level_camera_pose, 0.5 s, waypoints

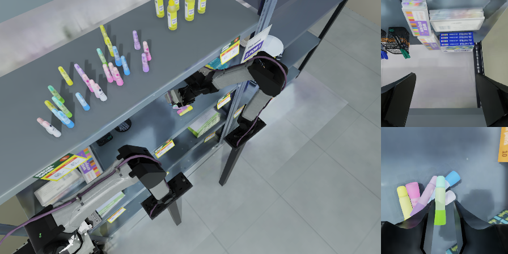R -55 911 652, -68 73 5, -42 -45 79, 26. L -379 735 127, -32 87 36, -77 -2 -64, 87. Camera 967, 0 87 49, 100 0 0
R486728413432573505458455579026 L405684282468587536423498436087

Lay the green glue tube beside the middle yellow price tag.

R487731414431572507459453578026
